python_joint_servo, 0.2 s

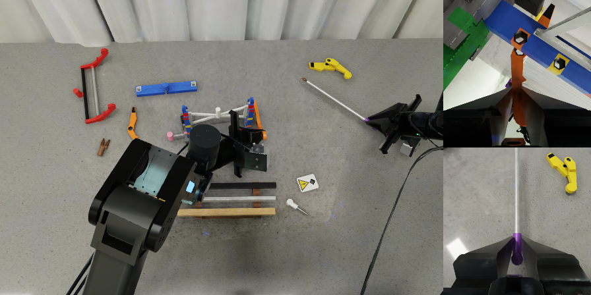R joints -28 139 86 -19 -38 111, 472 -378 55, 50 44 -74, 71 -70 5, 11. L joints -27 149 70 60 33 69, 450 -87 80, 46 -84 -29, 57 2 82, 10. Camera 148 36 761, 37 -4 -93, -9 -100 0
right.servo_j([-0.492, 2.428, 1.498, -0.324, -0.669, 1.944])
right.gripper.move(0.011)
left.servo_j([-0.479, 2.607, 1.227, 1.042, 0.570, 1.212])
left.gripper.move(0.010)

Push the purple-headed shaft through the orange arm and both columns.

right.servo_j([-0.489, 2.438, 1.491, -0.307, -0.633, 1.970])
right.gripper.move(0.000)
left.gripper.move(0.000)
